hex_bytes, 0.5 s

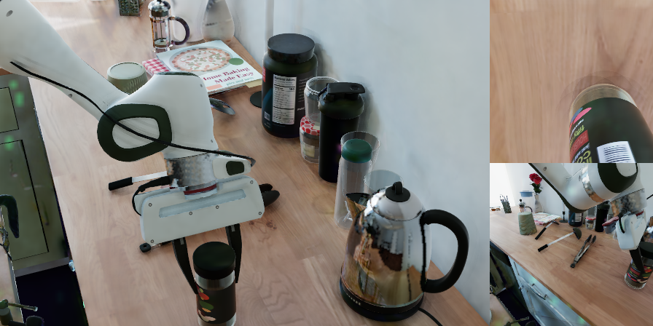R -51 779 762, 17 88 -44, 93 0 36, 64. Camera 893, 0 58 81, 100 0 0

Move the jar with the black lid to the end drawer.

8187FC834800800800000
